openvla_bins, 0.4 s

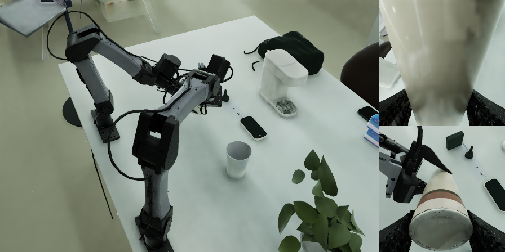R 47 -91 1187, -6 8 99, 100 3 6, 63. L 39 -82 1315, 83 55 10, -54 84 -11, 64. Camera 999, 0 -70 -71

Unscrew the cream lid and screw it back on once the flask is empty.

128 129 137 128 128 128 63 128 128 128 128 128 128 61
